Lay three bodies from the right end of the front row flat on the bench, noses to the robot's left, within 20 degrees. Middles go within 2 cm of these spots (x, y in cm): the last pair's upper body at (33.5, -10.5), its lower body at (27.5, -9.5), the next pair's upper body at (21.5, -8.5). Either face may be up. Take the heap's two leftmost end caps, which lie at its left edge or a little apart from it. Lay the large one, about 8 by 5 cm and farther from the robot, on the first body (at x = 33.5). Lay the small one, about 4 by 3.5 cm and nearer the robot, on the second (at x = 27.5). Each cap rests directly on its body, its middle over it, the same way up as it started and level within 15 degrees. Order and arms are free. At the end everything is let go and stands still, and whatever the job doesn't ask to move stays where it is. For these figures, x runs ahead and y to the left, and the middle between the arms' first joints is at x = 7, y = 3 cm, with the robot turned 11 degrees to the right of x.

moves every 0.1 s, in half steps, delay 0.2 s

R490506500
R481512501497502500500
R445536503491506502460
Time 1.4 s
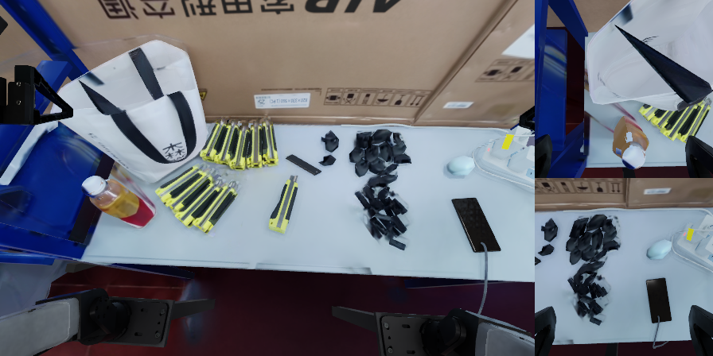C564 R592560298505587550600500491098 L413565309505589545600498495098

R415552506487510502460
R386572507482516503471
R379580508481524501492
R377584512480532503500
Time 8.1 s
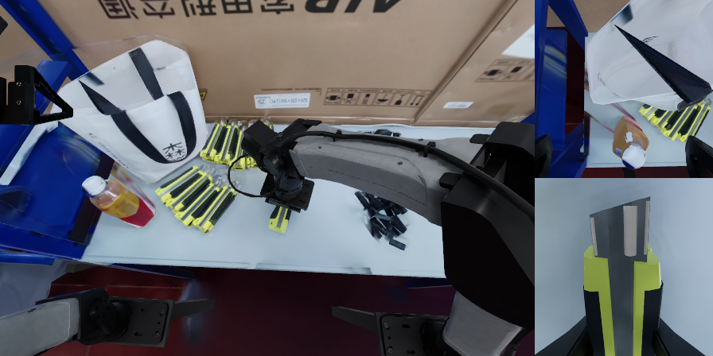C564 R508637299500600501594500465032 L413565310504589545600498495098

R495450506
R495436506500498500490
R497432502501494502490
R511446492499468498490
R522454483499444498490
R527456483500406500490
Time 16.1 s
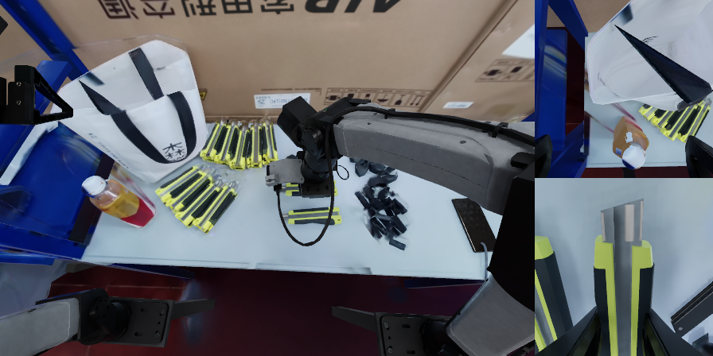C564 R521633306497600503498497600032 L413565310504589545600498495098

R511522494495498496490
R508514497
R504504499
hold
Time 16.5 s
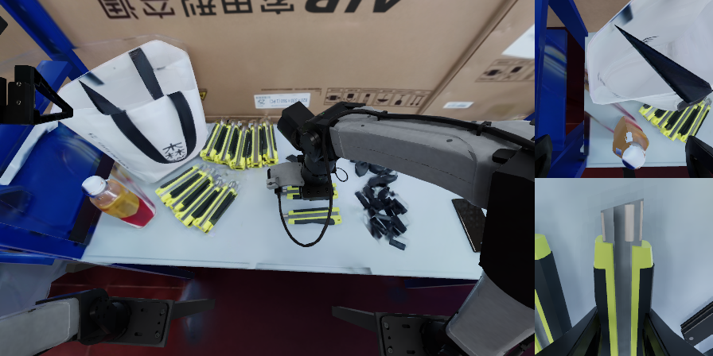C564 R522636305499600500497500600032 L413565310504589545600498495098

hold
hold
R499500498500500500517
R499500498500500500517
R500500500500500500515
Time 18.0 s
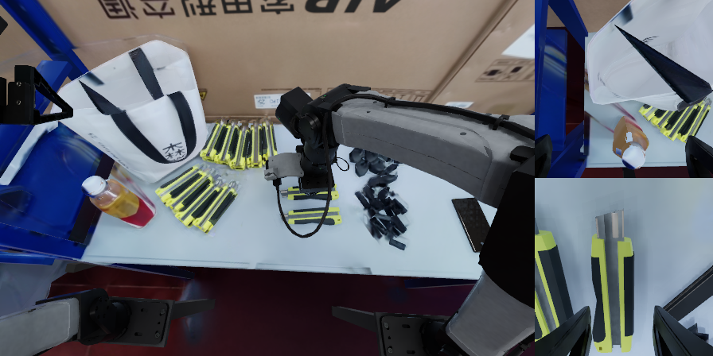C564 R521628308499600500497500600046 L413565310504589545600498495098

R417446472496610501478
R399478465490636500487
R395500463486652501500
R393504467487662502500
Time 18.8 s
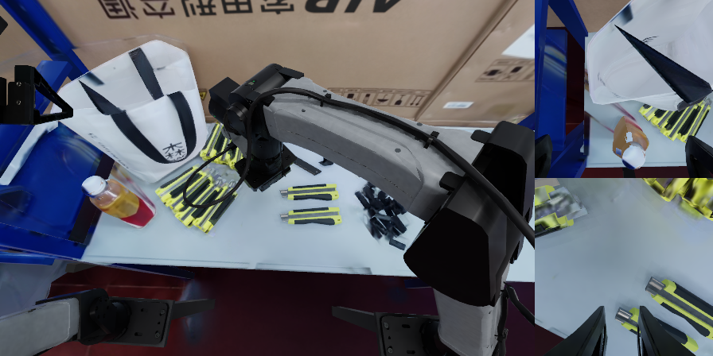C564 R494618303497600500585503552025 L413565310504589545600498495098

R392496475495666506500
R419510475495642504500
R447522475496616501500
R484530482498578497500
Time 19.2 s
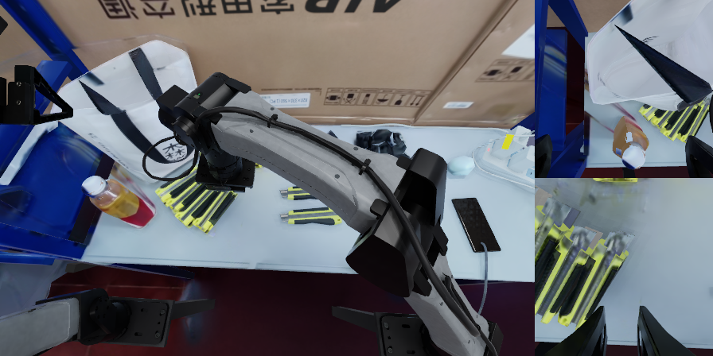C564 R475617301492600503598508481025 L413565310504589545600498495098

R497530492500548497500
R501522502503528498500
R496502508507516502500
R490484510511508504500
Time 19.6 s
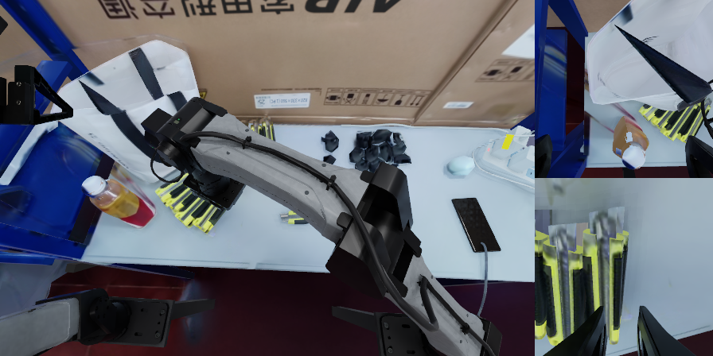C564 R472624296496600500585503447025 L413565310504589545600498495098

R493482508510506503500
R496478508510504503500
R495478506510504503500
R496478505510502503500
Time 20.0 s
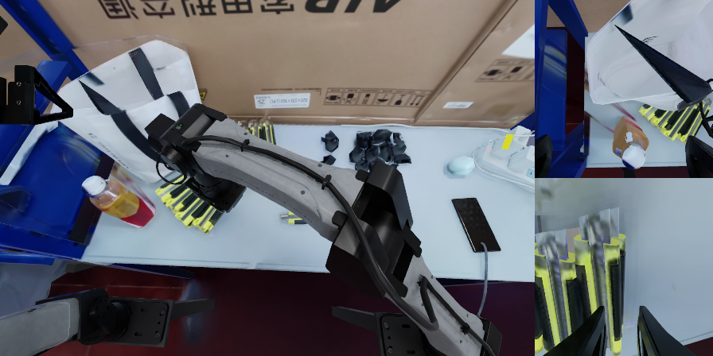C564 R472626297496600500582504444025 L413565310504589545600498495098

R498478504507502502500
R497478502505500504500
R497478502
R497484502
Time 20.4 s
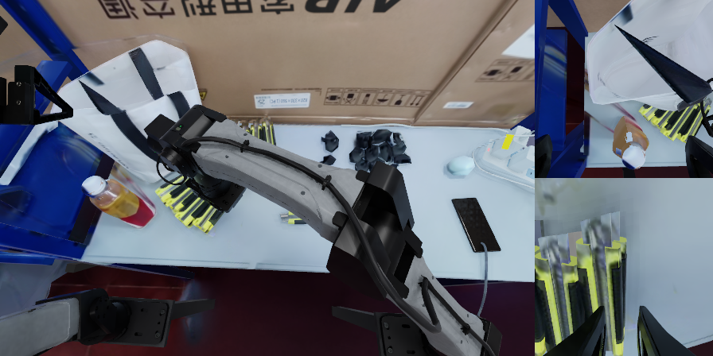C564 R472626297496600502582505443025 L413565310504589545600498495098

R497494500
hold
hold
hold
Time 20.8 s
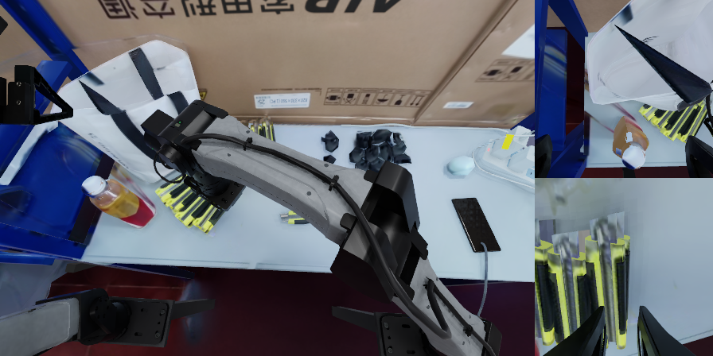C564 R471624298494600504582507443025 L413565310504589545600498495098

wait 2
R497506500
R495510496
R492522493
R493532490
R496542491
R499540496
R498534501
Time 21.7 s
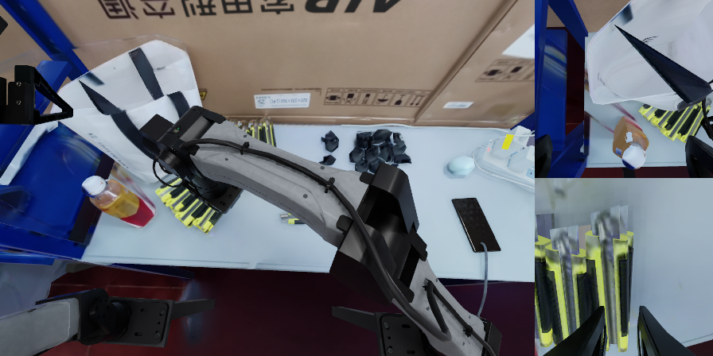C564 R470626297494600504582507443025 L413565310504589545600498495098

R498526501
R498516501
R501512502
R504510499
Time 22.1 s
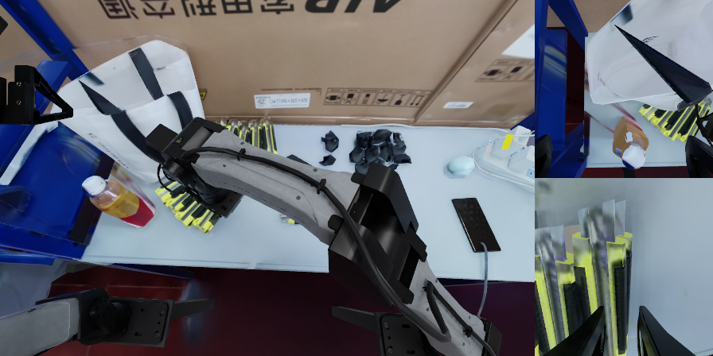C564 R470630296494600504582507443025 L413565310504589545600498495098

R504510499
R506508498
R506508498
R506506498
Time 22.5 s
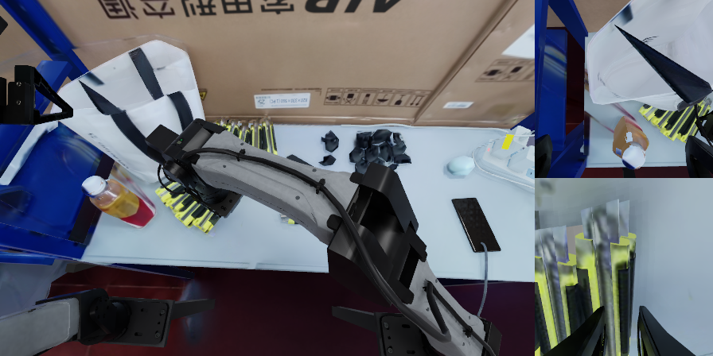C564 R469631297494600505582508443025 L413565310504589545600498495098

R503504498
hold
hold
R500500500500500500476
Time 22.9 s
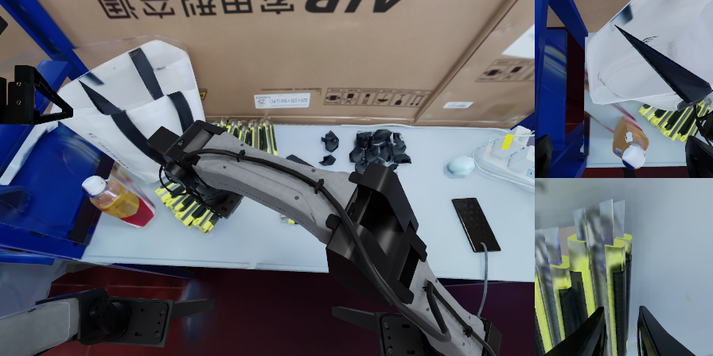C564 R470631296494600504582507443025 L413565310504589545600498495098

R500500500500500500476
R503502498499500498491
R502504499
hold
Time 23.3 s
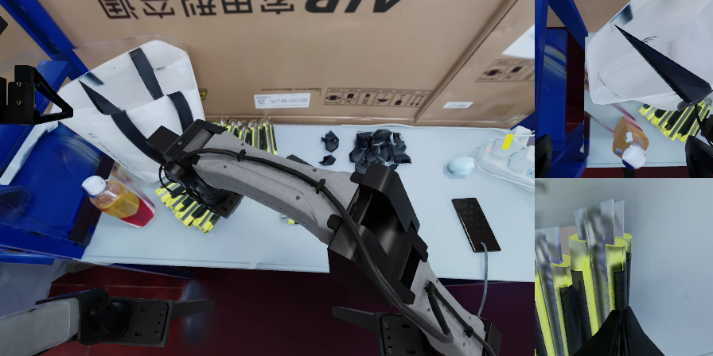C564 R470631296494600504582507443004 L413565310504589545600498495098

hold
R498474501
R495444504
R498432504500496500497
R506448498499492498497
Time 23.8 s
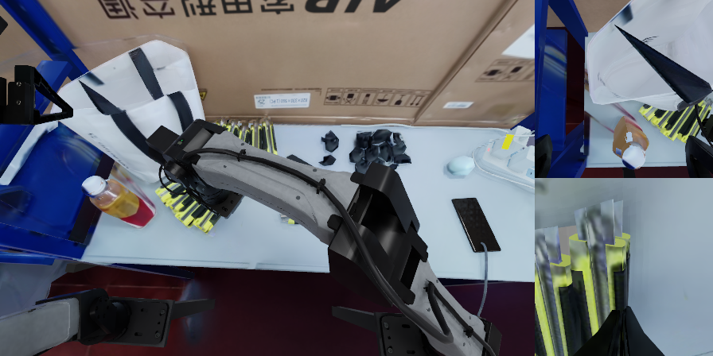C564 R470629296494600504582507443004 L413565310504589545600498495098

R544488482494464489497
R567502473494436485497
R589496466496398488497
R593474474500372500498
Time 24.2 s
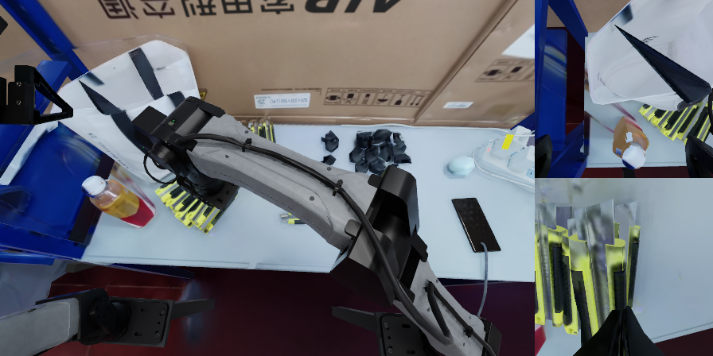C564 R471621295494600504586507449004 L413565310504589545600498495098

R596468479503352508498
R594472483503342510498
R590482480504334509498
R591492478503332508498
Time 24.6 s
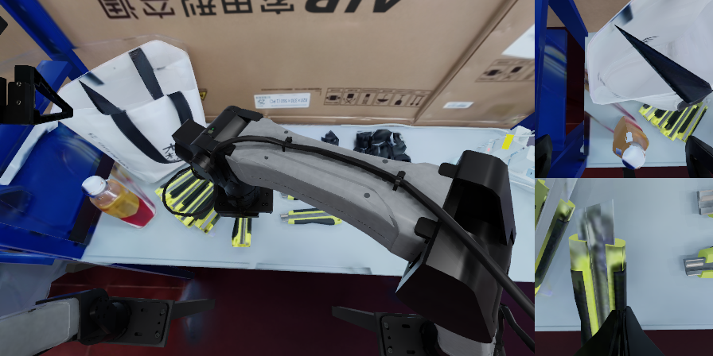C564 R490621288501600497600499503004 L413565310504589545600498495098

R592494476505330506498
R595492477508330507498
R587492483509342508498
R578496487509352508498
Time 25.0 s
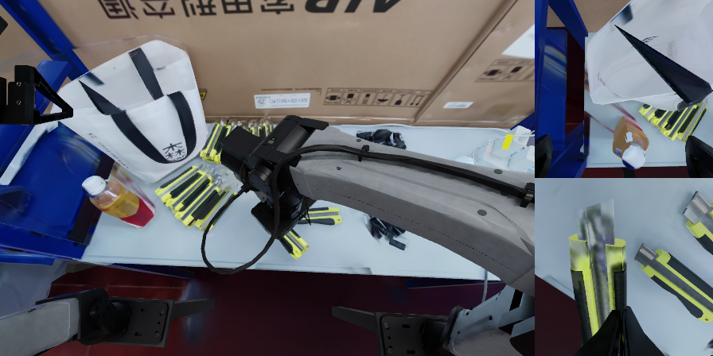C564 R507620282502600496569501572004 L413565310504589545600498495098

R549518496508390507498
R528542501505420506498
R506564505504452505498
R497574510502472506498
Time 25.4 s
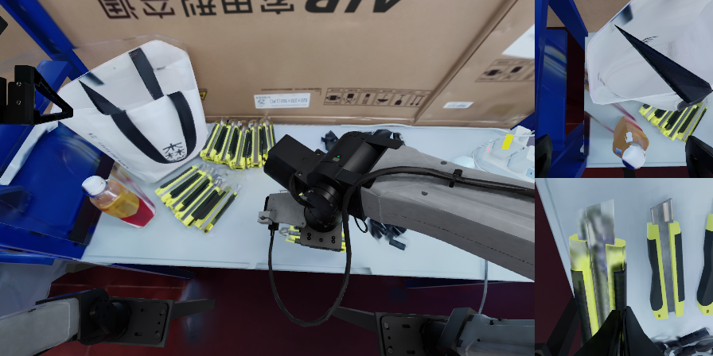C564 R521620278501600499513500599004 L413565310504589545600498495098

R491566512502484506498
R490562513502492506498
R491546512501494504497
R493532508
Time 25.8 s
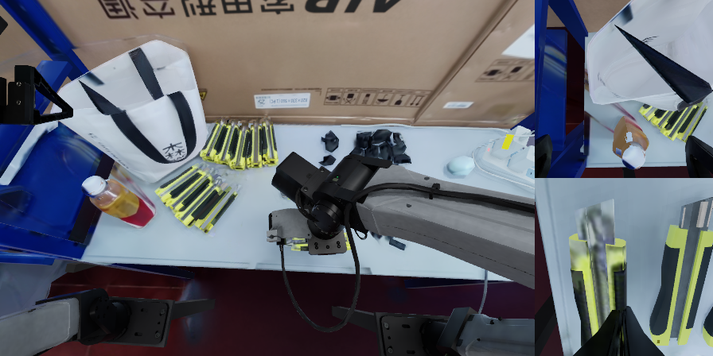C564 R523630277500600501498499600004 L413565310504589545600498495098

R493520508
R496516505
R501516502
R502516499
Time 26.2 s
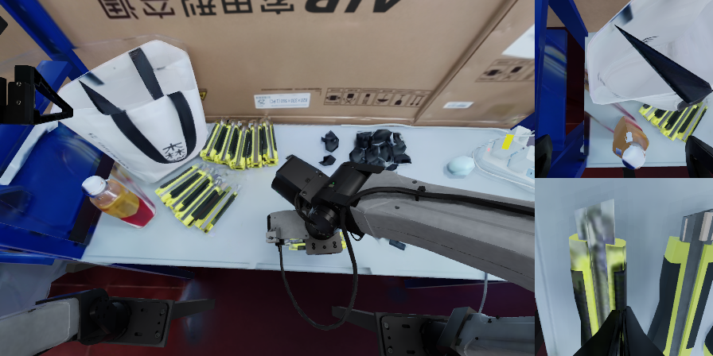C564 R521633279498600502497497600004 L413565310504589545600498495098

R503516498
R503514498
R502508496
hold
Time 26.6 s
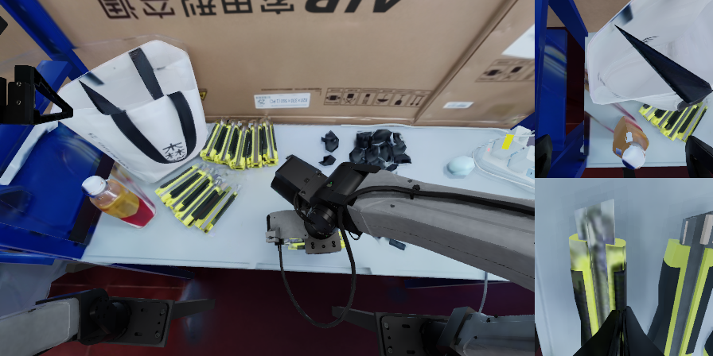C564 R522634279499600502497498600004 L413565310504589545600498495098

hold
hold
hold
hold
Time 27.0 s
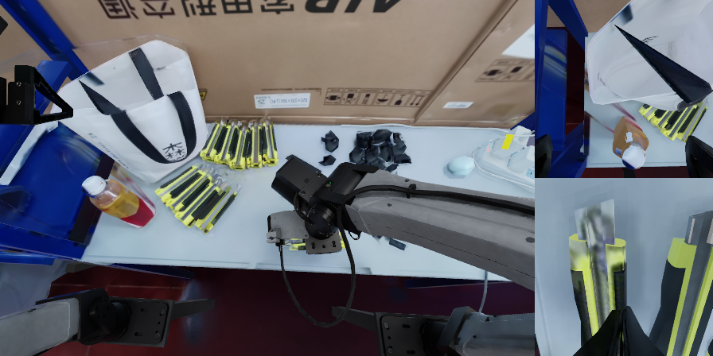C564 R522635279499600501496499600004 L413565310504589545600498495098

hold
hold
R500500500500500500518
R500500500500500500518
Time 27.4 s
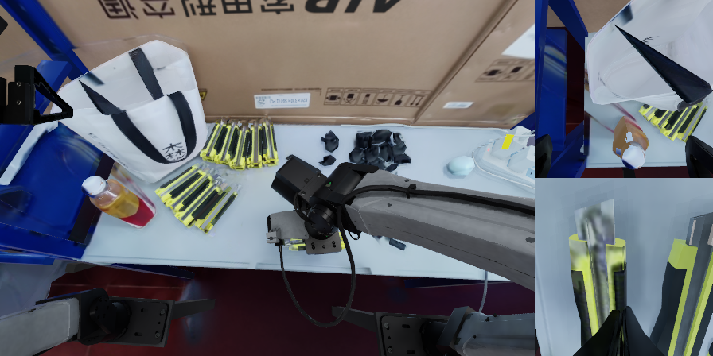C564 R522635279499600501496499600004 L413565310504589545600498495098

R500500500500500500513
hold
hold
hold
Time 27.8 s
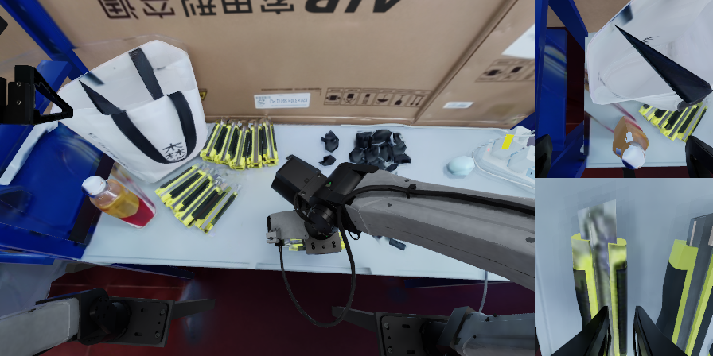C564 R522635279499600501496499600020 L413565310504589545600498495098

R496476505
R493452508
R492430509
R493418510501502502500
R505424526501518502500
R517432542500534500500
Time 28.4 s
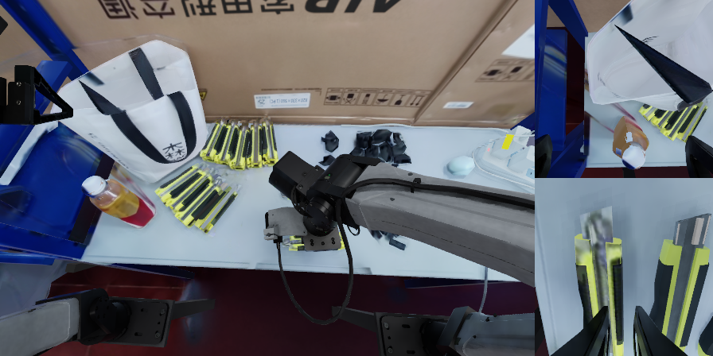C564 R520630280499600500496500600020 L413565310504589545600498495098

R529452586500568500540
R535470618499594498540
R542490643496616498524
R543500652494626499500
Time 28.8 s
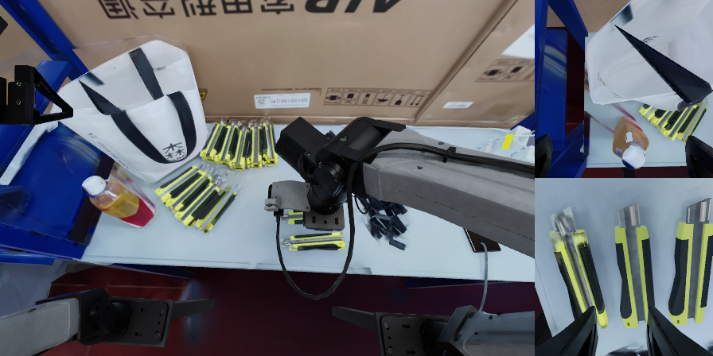C564 R522621290497600502516499599048 L413565310504589545600498495098

R541496649497628500500
R537492644498626501500
R531502612497606500500
R527514580497588500500
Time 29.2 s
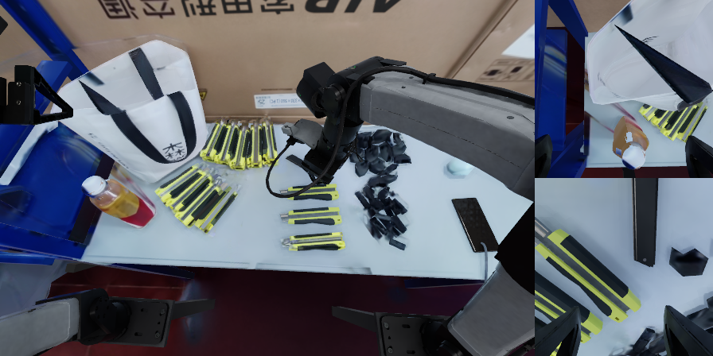C564 R529622316498600502570500571062 L413565310504589545600498495098

R519524533494558499500
R510526507496534498500
R504516502499518498500
R503514500500510500500
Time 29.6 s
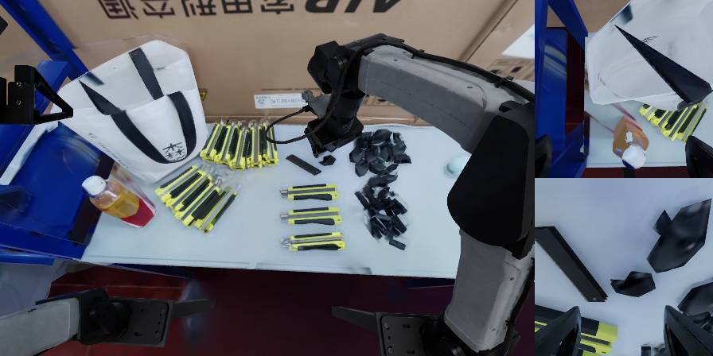C564 R534624329499600502593500538062 L413565310504589545600498495098

R501510504500506500500
R501506504
R500504507
R502504506
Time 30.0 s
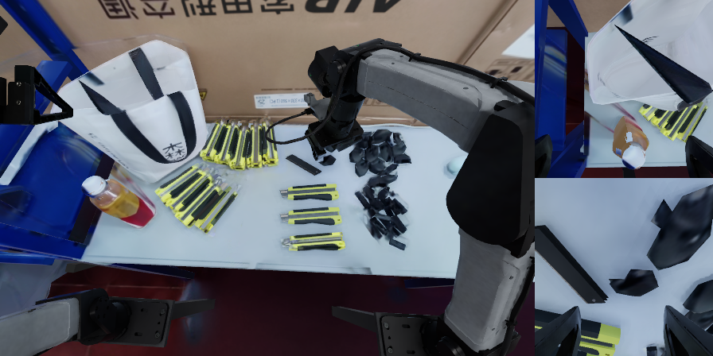C564 R534626328499600500594501534062 L413565310504589545600498495098

R500502507
R502502506
R501502504
R501502504
R501498504
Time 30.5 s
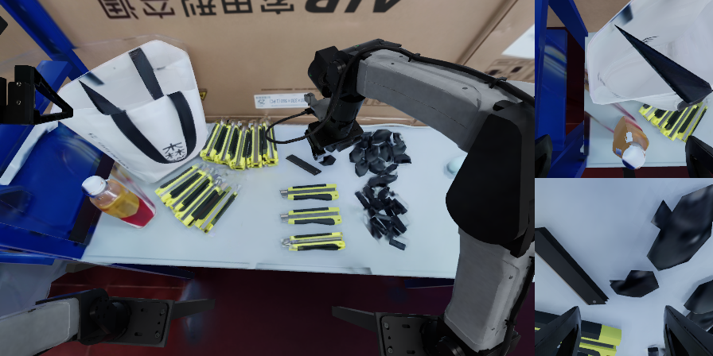C564 R534626328499600500594501533062 L413565310504589545600498495098

R501496504
R501496504
R500496503
R500496503
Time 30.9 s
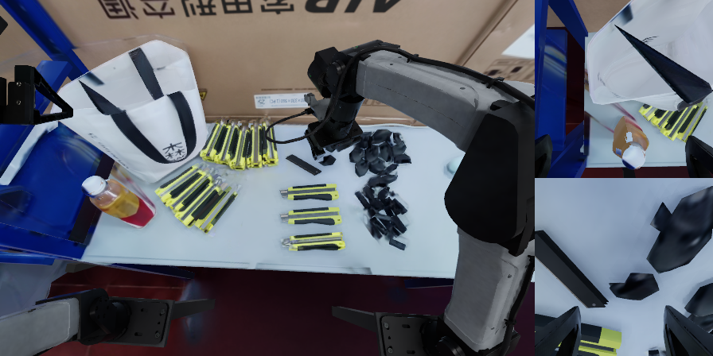C564 R534627328499600500595501532062 L413565310504589545600498495098

hold
hold
hold
hold
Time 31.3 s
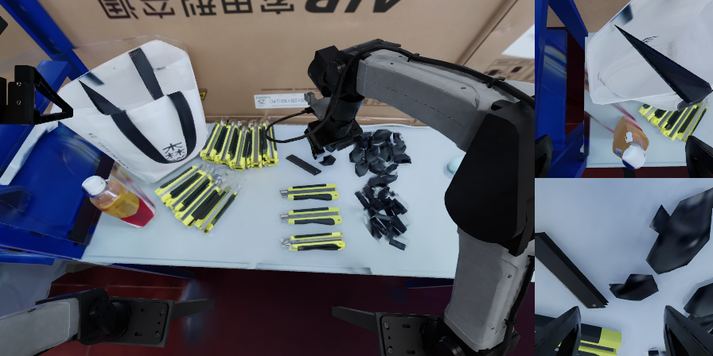C564 R534627329499600501595501532062 L413565310504589545600498495098

hold
R501478502500506500500
R500456503500510500500
R503454500499544498500
R508468494496576498500
R515490484492614499500
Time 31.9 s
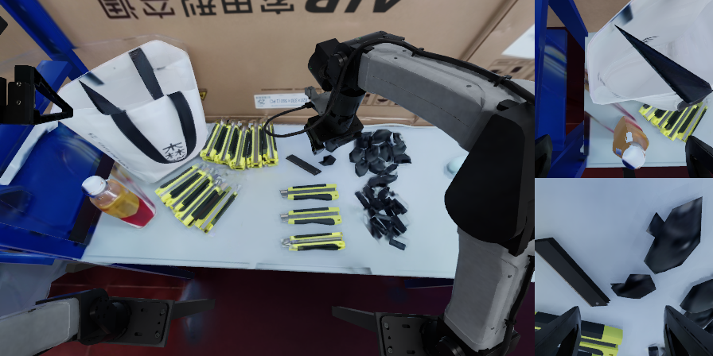C564 R533622331498600503596501529062 L413565310504589545600498495098

R519498481490640500500
R518510487493634500488
R518520487496620501488
R512532486497582500493
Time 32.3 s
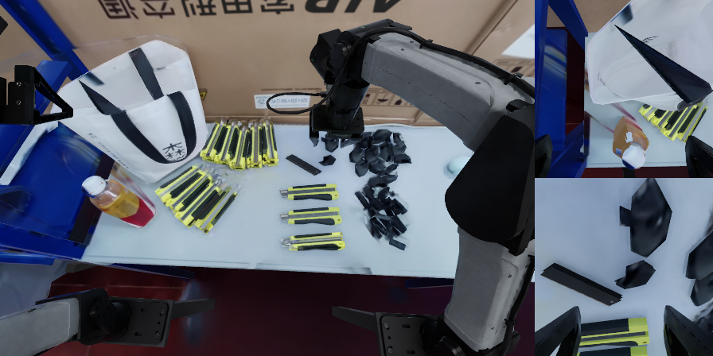C564 R534620331499600502598502480060 L413565310504589545600498495098

R508538487500552500500
R502522496503528500500
R500512500506516501500
R500498503506508501500
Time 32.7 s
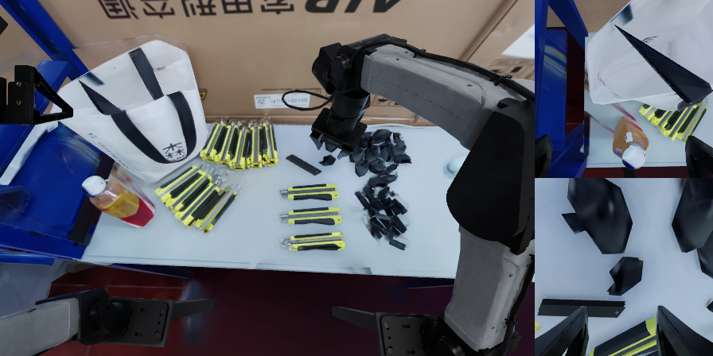C564 R536626328500600499582499443051 L413565310504589545600498495098

R502498499
R504494495
R502494493
R504494492
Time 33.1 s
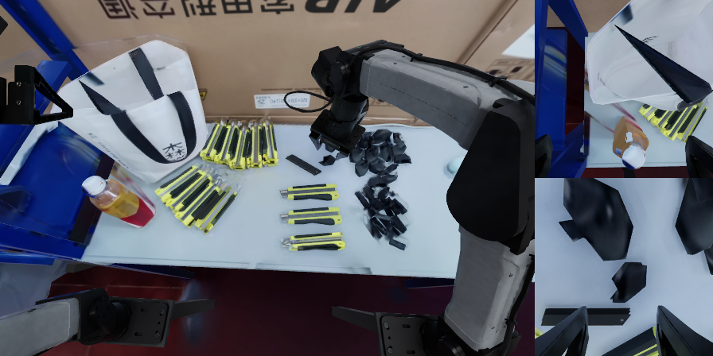C564 R536627329500600500580501440051 L413565310504589545600498495098

R504494492
R502492493
R500488497
R500486500
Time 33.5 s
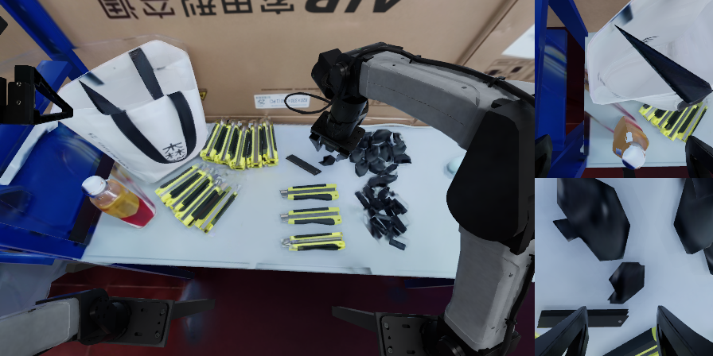C564 R536628328500600499579500439051 L413565310504589545600498495098

R500488500
R500494500
hold
R500504500
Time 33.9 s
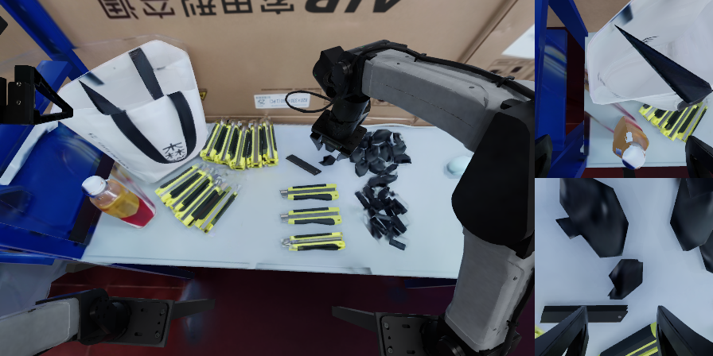C564 R536626328499600501579501439051 L413565310504589545600498495098

R500504500
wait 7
R504510502
R507516502500498500500
R508532504
R510544503497496500500
R509552506
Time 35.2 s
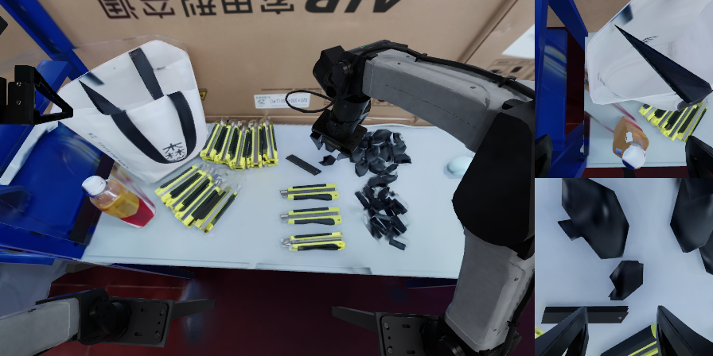C564 R536627329500600501579501439051 L413565310504589545600498495098

R508558507
R505558504
R504554502
R504538502
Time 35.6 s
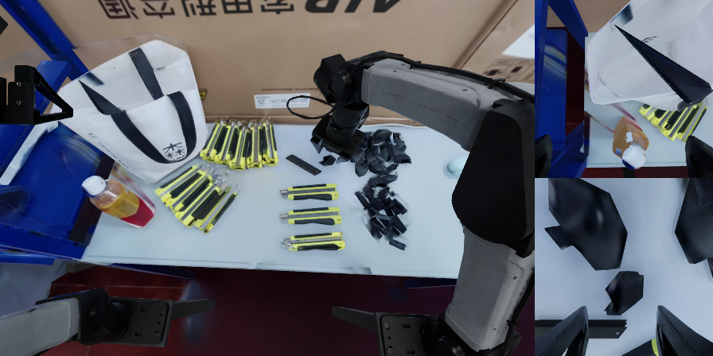C564 R537632329500600502579501439051 L413565310504589545600498495098

R504526502
R504522499
R504520499
R506520498
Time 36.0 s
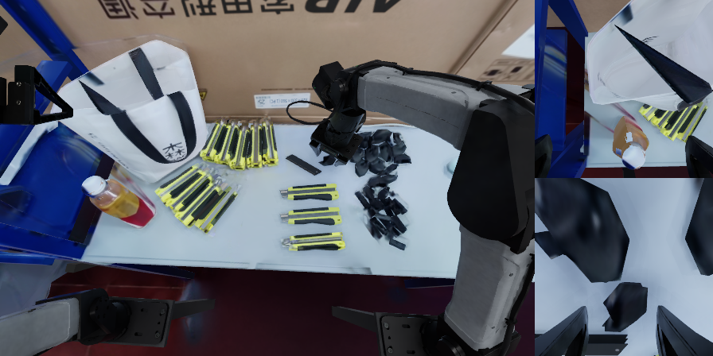C564 R537635329499600502580502440051 L413565310504589545600498495098

R505520496
R505518496
R503512498
R502506499
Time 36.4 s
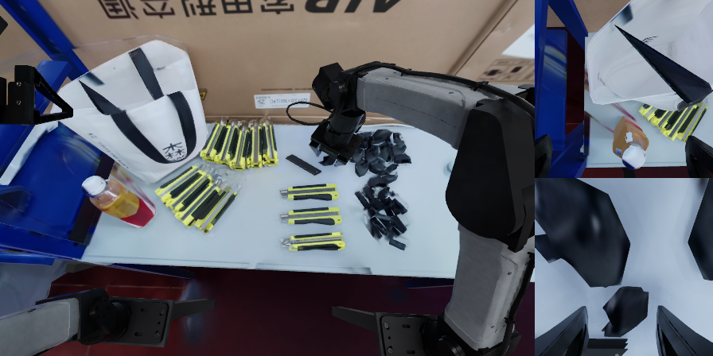C564 R537636329500600502580501440051 L413565310504589545600498495098

hold
hold
hold
R499500498501500502460
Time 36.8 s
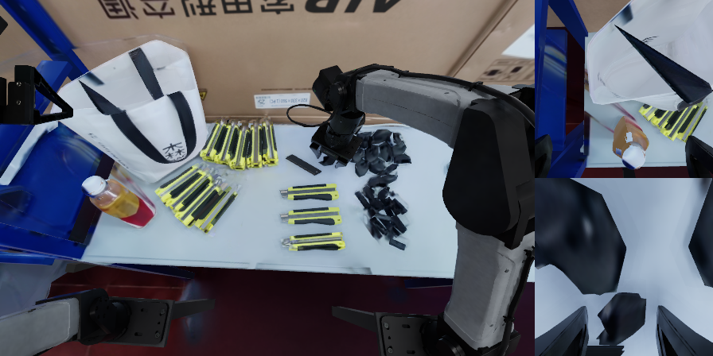C564 R537638329500600501580500440051 L413565310504589545600498495098

R499500498501500502460
R499498498500500500468
R499498498500500500469
R499498498500500500469
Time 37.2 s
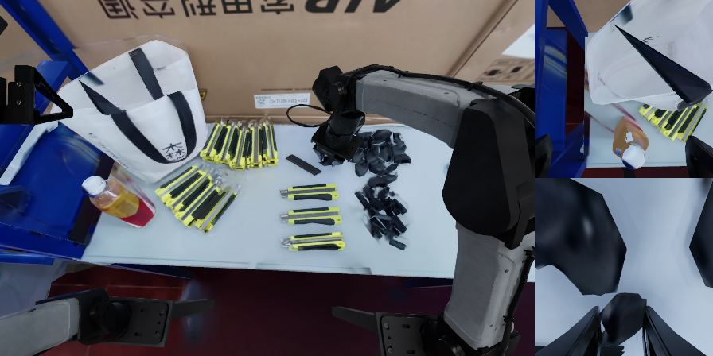C564 R537638329500600501580500440032 L413565310504589545600498495098

R498470504
R496442508
R494426502500496500490
R492416499503492500490
R484434455500464500490
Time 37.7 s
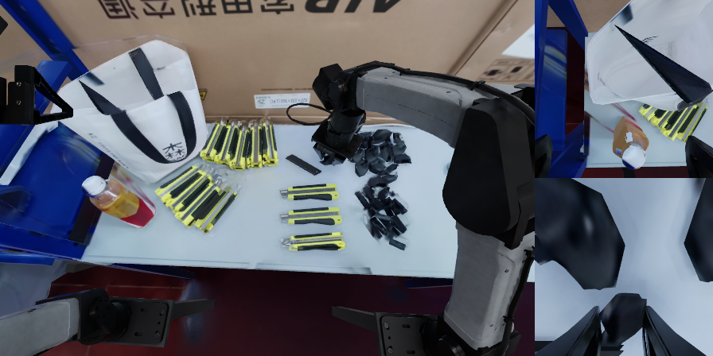C564 R537635330500600500580500440033 L413565310504589545600498495098

R472438419500438500490
R454444377504402502490
R434454354507374502490
R431466357509366506490
